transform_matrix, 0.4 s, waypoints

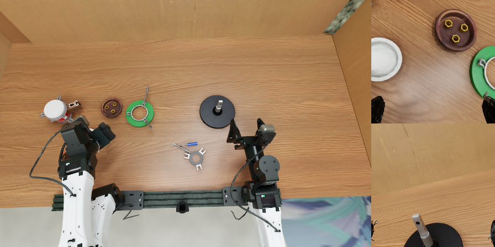R 241 -228 192, 99 10 -5, 8 -96 -28, 96. L 238 307 125, 61 12 -78, 48 -84 24, 88. Camera 4 -19 907, 32 0 -95, -3 -100 -1
right matrix: 0.078 0.081 0.994 0.241 -0.274 -0.957 0.100 -0.228 0.959 -0.280 -0.052 0.192; gripper: 0.096
left matrix: 0.628 0.484 0.609 0.238 0.527 -0.841 0.124 0.307 0.572 0.244 -0.783 0.125; gripper: 0.088

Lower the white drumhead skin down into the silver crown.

left matrix: 0.449 0.848 0.280 0.252 0.864 -0.492 0.104 0.354 0.226 0.195 -0.954 0.120; gripper: 0.087
